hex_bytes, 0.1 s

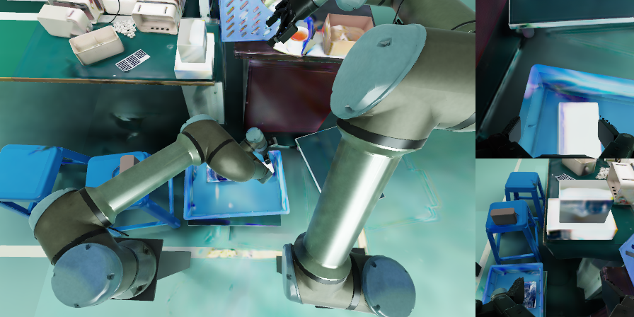R 115 549 678, -64 77 0, 0 0 100, 88. L 202 1235 533, 34 94 8, 24 -1 -97, 87. Camera 1522, 2 92 38, 100 -2 0

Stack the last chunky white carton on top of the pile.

80080080080080080000178B8688A68157FC806000
